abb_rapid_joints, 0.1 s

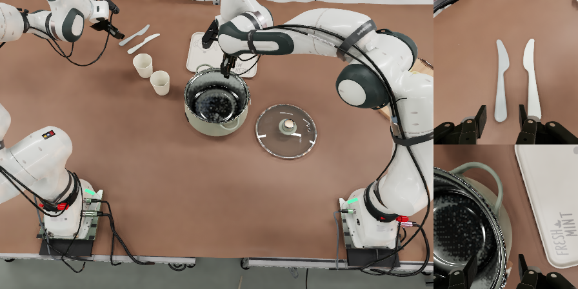R joints 41 37 5 -84 1 118 -24, 485 -21 139, -9 1 -100, 92 -38 -9, 56. L joints 44 49 -47 -109 33 161 29, 711 456 76, 33 -34 -88, -71 -71 0, 46. Camera -297 24 1180, 41 0 -91, 3 -100 2
T_ROB_R: MoveAbsJ [41.3,37.4,4.6,-83.6,1.0,118.3,-23.6], vmax, fine, tool0;
T_ROB_R: g_MoveTo 56.0;
T_ROB_L: MoveAbsJ [43.8,49.3,-47.0,-108.8,32.8,160.8,28.9], vmax, fine, tool0;
T_ROB_L: g_MoveTo 46.0;

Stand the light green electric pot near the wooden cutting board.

T_ROB_R: MoveAbsJ [41.2,41.6,4.8,-82.4,0.7,121.9,-25.2], vmax, fine, tool0;
T_ROB_R: g_MoveTo 55.9;
T_ROB_L: MoveAbsJ [46.0,42.1,-50.5,-110.9,29.8,153.7,27.5], vmax, fine, tool0;
T_ROB_L: g_MoveTo 45.7;
